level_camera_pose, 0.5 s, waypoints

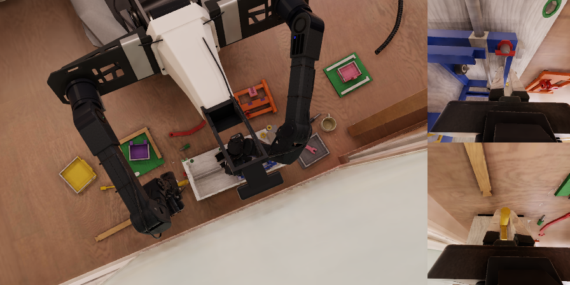R -133 1445 48, 24 97 10, -37 0 93, 18. L 123 1450 189, 24 97 9, -38 1 93, 8. Camera 1494, 0 99 15, 100 0 0
R467861262524597510463500593018 L531863297524597509462501593008

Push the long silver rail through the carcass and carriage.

R467862263524597510463500593005 L530863297523597509462501593000
